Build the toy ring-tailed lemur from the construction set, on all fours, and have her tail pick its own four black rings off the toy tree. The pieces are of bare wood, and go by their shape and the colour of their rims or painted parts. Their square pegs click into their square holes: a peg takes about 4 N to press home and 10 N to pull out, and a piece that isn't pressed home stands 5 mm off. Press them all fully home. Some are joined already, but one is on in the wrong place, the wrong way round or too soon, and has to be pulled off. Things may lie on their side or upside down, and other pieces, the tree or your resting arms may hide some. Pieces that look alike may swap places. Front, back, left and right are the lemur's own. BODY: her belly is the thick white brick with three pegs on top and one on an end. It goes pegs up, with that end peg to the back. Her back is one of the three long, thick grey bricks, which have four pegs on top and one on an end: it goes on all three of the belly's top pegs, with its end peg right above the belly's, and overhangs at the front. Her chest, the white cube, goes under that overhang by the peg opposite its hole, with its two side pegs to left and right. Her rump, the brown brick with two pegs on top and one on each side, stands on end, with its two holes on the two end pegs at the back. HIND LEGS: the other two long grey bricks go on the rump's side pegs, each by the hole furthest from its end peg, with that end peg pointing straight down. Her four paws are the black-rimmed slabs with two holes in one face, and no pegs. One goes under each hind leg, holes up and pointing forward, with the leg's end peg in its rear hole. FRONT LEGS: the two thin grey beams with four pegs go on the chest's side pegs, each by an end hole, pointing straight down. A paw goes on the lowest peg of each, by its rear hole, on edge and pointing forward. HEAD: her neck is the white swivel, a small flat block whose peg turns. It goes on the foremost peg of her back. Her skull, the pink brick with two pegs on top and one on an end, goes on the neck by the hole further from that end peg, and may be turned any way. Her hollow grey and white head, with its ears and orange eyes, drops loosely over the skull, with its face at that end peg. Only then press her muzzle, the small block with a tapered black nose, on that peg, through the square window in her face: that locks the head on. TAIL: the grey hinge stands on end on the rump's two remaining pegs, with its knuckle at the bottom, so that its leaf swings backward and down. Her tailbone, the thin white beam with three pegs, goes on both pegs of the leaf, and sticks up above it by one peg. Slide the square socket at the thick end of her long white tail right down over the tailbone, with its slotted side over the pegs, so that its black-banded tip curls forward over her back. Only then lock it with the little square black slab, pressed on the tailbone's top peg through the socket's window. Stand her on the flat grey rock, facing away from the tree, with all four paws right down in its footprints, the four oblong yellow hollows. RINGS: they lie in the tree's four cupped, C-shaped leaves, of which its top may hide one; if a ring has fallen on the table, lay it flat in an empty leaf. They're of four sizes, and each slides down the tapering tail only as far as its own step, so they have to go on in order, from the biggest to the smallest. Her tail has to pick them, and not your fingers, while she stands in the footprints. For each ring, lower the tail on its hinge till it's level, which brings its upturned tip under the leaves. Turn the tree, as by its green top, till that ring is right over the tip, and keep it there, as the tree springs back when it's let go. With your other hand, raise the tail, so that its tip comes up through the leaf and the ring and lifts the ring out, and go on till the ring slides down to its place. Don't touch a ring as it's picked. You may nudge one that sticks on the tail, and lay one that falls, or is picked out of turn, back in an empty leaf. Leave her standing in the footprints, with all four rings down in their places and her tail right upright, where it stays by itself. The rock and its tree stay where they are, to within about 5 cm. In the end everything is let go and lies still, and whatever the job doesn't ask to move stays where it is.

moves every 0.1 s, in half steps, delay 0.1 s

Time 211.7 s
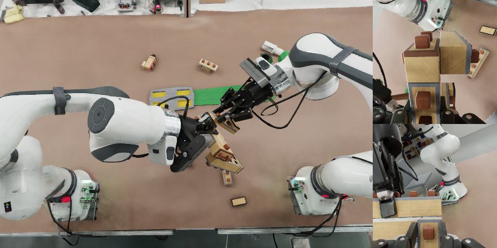C570 R524669313416532456470540586031e633596248 L520664296563577514439559448031e367593265

L504500501
L504500501
R495508491499498498490 L512486509503502497490
R491514482499496496490 L517472517505502492490
R490522474501494496490 L526460525509504488490
R488528466500492494490 L535448532513504484490
R486532461500490494490 L541438536515506482490
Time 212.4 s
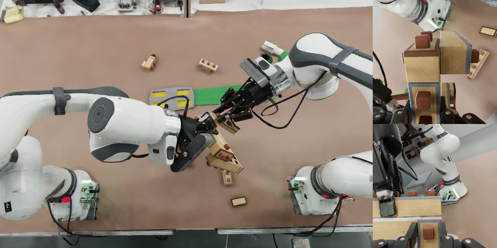C570 R524669313416532455470540586031e633596248 L520664296563577514439559447031e367593265

R484534455499490492490 L547430540518506479490
R482538451499488492490 L553424545520508478490
R482538451499488492490 L553424545520508478490
R481542447499488492490 L556418548521508475490
